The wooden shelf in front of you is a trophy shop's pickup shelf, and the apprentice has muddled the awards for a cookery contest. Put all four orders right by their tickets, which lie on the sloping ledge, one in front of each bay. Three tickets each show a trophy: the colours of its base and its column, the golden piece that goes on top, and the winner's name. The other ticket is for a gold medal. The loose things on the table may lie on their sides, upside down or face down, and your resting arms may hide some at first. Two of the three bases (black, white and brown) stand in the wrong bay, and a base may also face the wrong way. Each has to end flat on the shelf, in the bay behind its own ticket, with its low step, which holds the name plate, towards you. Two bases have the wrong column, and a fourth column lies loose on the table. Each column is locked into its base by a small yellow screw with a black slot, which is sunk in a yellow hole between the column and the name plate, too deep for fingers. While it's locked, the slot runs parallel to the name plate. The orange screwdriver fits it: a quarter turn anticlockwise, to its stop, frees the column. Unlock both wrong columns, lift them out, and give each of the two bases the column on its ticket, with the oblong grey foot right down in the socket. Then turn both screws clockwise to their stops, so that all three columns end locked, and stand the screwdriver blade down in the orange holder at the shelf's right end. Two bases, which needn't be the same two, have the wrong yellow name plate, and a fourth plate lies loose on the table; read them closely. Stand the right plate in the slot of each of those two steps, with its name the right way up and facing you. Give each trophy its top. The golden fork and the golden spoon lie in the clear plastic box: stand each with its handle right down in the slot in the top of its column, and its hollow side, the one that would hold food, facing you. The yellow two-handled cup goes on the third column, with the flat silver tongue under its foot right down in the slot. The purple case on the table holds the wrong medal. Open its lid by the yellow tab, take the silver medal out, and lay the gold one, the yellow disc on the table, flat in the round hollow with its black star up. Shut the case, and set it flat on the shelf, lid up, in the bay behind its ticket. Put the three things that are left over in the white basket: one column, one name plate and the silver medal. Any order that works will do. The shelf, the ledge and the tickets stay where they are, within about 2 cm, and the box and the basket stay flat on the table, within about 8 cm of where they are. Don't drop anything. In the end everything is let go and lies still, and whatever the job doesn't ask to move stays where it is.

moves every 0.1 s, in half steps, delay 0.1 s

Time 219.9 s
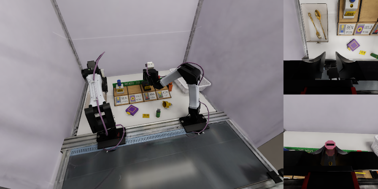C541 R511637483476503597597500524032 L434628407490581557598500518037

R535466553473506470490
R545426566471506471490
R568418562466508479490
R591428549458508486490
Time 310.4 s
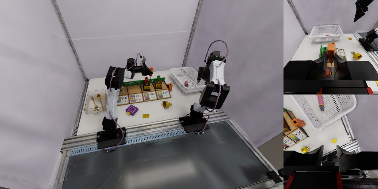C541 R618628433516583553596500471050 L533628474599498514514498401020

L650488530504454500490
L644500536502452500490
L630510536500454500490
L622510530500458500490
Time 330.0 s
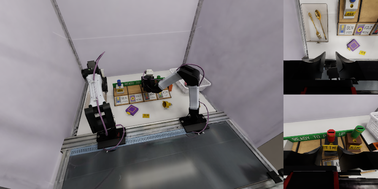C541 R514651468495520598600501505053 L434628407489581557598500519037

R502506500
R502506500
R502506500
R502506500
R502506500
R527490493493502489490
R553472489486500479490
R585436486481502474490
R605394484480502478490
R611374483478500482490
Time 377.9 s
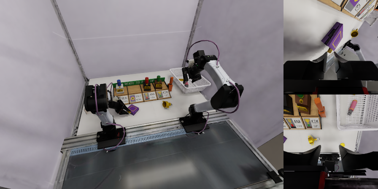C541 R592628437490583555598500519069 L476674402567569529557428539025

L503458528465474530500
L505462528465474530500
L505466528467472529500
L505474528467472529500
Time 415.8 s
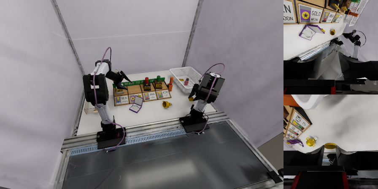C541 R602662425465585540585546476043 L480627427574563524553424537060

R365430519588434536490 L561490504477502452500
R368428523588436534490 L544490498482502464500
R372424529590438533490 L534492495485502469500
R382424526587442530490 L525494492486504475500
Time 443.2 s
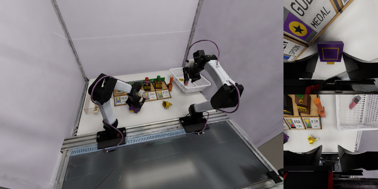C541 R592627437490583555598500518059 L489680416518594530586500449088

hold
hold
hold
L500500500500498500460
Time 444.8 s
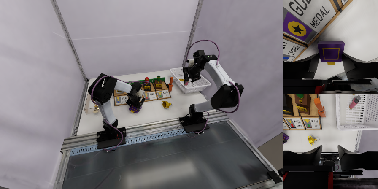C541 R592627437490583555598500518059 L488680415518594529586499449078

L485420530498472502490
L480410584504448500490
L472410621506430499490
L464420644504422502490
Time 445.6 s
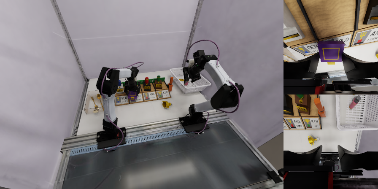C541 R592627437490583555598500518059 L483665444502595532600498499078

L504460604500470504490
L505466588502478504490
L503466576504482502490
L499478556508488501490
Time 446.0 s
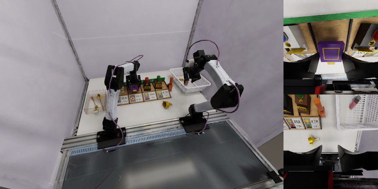C541 R592627437490583555598500518059 L485662462498595532599498513078

L496488543510492501490
L495506527508494503490
L496520522508496503490
L494528517506498503490
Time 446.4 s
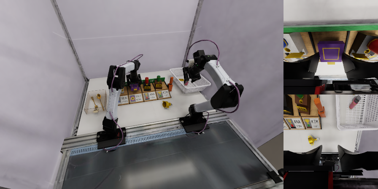C541 R592627437490583555598500518059 L486665467497595532598498517078

L491536507
L493522507
L493504513506500503490
L493498513506500503490
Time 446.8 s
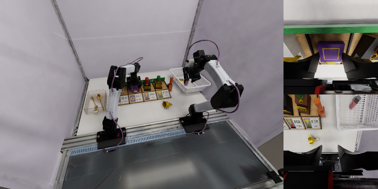C541 R592627437490583555598500518059 L485669466496595532598498518078

L493498513506500503490
L493498513506500503490
L493498513506500503490
L493498513506500503490
L495498513506500501490
R482512498502476498530 L495498513506500503514
R465526495501452494530 L495498513506500503512
R443548488501424490522 L493498513506500503512
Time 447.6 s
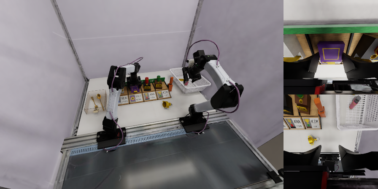C541 R591629436488584554597499523087 L485670467496594533598498518087

R426562481501404488500 L494496505
R417568478501394488500 L496470482496500502500
R415570478503388488500 L500444464494502503500
R413572478503386488500 L490422455498502502500
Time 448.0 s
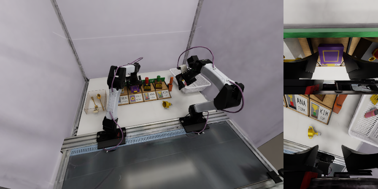C541 R583638433474587543581495559089 L485670468495594535598499518088

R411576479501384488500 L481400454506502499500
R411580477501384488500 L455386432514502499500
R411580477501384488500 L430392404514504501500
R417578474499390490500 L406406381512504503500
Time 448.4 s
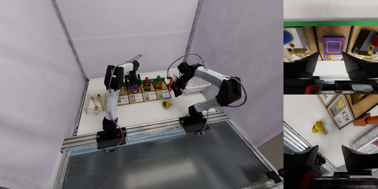C541 R569652428462591518531493595089 L480659458494593536598499518089

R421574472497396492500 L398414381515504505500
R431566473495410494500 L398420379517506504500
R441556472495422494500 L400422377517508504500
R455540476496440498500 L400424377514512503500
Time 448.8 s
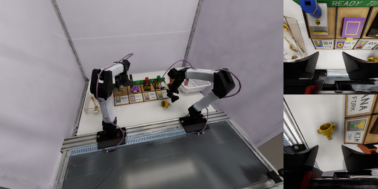C541 R560662425464593500489496599089 L465649441492591541598499520089

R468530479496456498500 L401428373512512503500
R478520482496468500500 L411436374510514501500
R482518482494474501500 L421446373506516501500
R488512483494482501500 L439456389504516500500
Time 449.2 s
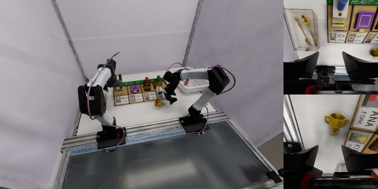C541 R555666423467594492469497595089 L446636424489585552598500522089

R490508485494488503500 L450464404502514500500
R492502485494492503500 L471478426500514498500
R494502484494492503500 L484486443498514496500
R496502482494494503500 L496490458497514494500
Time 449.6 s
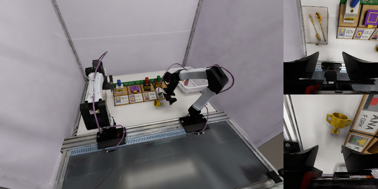C541 R554667424468594491465497594089 L434629412485581557597502524089

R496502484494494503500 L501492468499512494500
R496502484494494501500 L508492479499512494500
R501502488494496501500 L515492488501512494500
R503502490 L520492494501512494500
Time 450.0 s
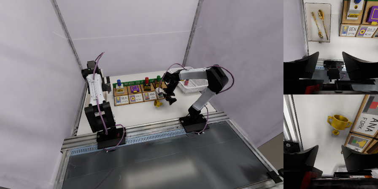C541 R553667423466594490463497593089 L431629408485582556597502523089

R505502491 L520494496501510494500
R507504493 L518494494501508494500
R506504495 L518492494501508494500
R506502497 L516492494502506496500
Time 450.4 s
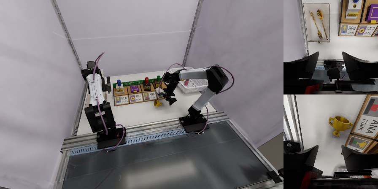C541 R553667422466593488462498593089 L432629407487582556598501521089

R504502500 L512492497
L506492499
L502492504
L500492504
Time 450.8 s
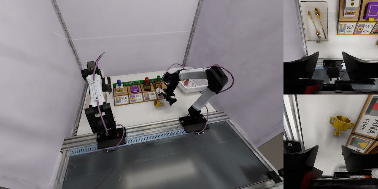C541 R554667421467593487462499593089 L434629406490582556598499519089

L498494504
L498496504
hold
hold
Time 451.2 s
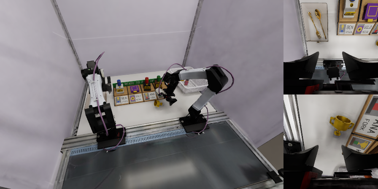C541 R554667421467593487462499593089 L434628407490581557598499519089

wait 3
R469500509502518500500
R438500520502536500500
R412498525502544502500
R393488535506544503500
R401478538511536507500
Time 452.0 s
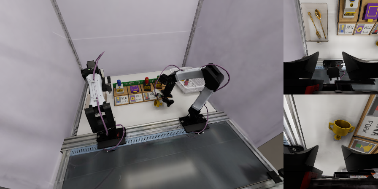C541 R547670420470594487474505596089 L434628407490582557598499519089

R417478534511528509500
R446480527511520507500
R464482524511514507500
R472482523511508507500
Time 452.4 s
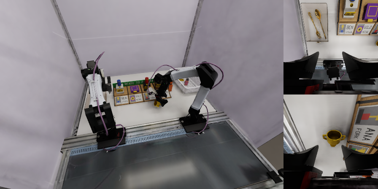C541 R540670422468594490483504598089 L434628407490582557598499519089

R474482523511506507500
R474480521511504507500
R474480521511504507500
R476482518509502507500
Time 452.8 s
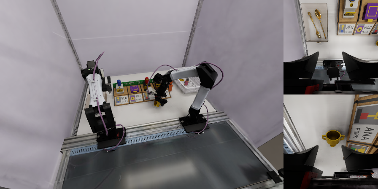C541 R538669423468594493485502599089 L434628407490582557598499519089

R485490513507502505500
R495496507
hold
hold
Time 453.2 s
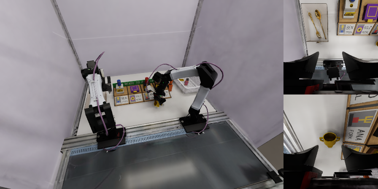C541 R536668425465594496486499599089 L434628407490581557598499519089

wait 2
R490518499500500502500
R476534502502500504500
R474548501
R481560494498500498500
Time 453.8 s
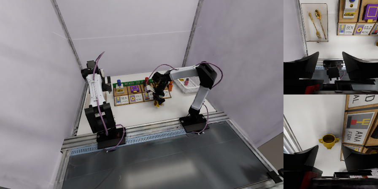C541 R533669426463593497486497599089 L434628407490581557598499519089

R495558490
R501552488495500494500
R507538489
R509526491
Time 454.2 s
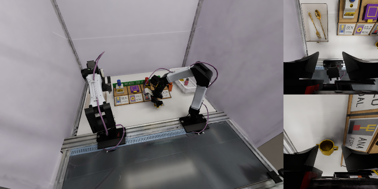C541 R530676425464593497485498599089 L434628407490581557598499519089

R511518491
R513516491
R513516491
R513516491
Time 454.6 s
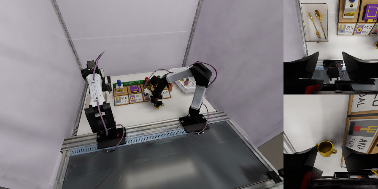C541 R530676425464593497485498599089 L434628407490581557598499519089

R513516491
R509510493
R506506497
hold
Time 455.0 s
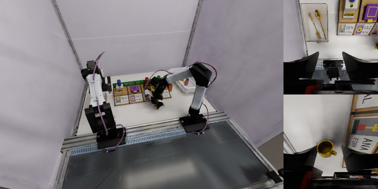C541 R532678424465594496485499599089 L434628407490581557598499519089

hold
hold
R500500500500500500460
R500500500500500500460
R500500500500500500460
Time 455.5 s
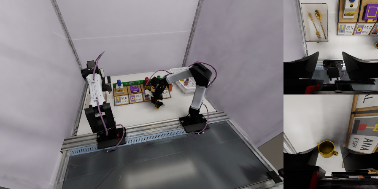C541 R532678424466594496486499599061 L434628407490581557598499519089

R500500500500500500460
R500500500500500500460
R500500500500500500460
hold
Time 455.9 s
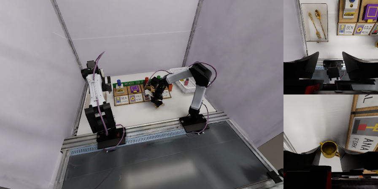C541 R532678424466594496486499599061 L434628407490581557598499519089

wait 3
R504478498
R510456495498502498490
R503432514501508506490
R495406531508516517490
R487376572520532538490
R488360602527546552490
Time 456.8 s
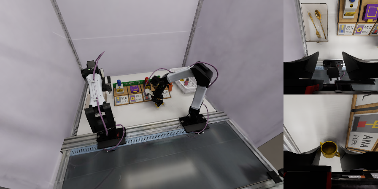C541 R533672426463593498490498600061 L434628407490581557598499519089

R496346625532558561490
R495340639537564569490
R494332645542564576490
R492324647546562580490
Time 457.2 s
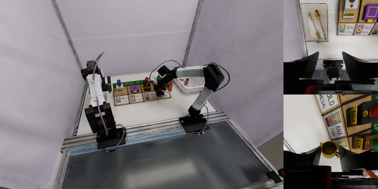C541 R536656441447582522519487597061 L434628407490581557598499519089

R494328647549558586490
R498334647551554589490
R506348642553550587490
R511350638555548587490
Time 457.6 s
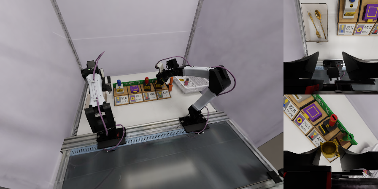C541 R538640462437556554554482582061 L434628407490581557598499519089

R510352628556544583490
R514358623556542579490
R512382607549536568490
R515398593544532558490
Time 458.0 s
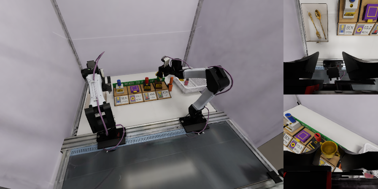C541 R540630478438525574575490566061 L434628407490581557598499519089

R515422567536524543490
R513440547531518531490
R511458529524512522490
R512472519520508516490
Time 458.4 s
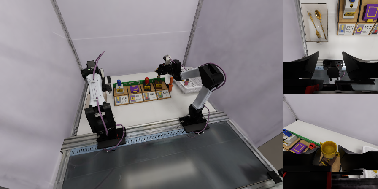C541 R541629487443509582582497557061 L434628407490581557598499519089

R512476515515508511490
R513474513513506509490
R513474511511506505490
R513474511511506505490
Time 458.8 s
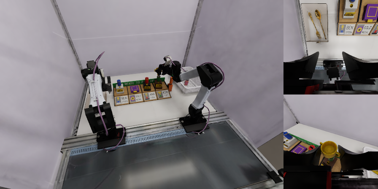C541 R540628488443504582582499557061 L434628407490581557598499519089

R513474511511506505490
R513474511511506505490
R511474509511506505490
R507476507508504503490
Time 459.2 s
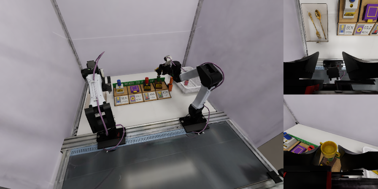C541 R542628489445503583583498555061 L434628407490581557598499519089

R502478504508502503490
R500484502
R500488500
R498492500
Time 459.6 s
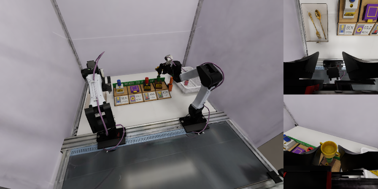C541 R542626489446500584584498554061 L434628407490581557598499519089

R498496498
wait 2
R500502498
R500504498500498500490
R500508498
R500510496
R497514494498496502490
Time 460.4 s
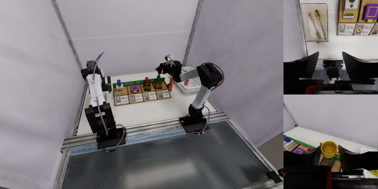C541 R542625489446499584584498554061 L434628407490581557598499519089

R497518494
R498516496
R496514496
R494514497
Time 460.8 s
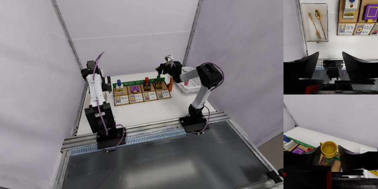C541 R543626489446498584584498554061 L434628407490581557598499519089

R494514497
R494516497
R496514496
R496510496
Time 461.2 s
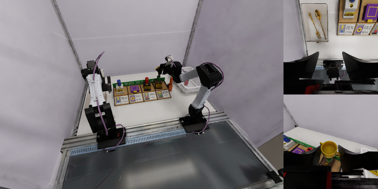C541 R543627489446498584584498554061 L434628407490581557598499519089

R498502498
hold
hold
hold
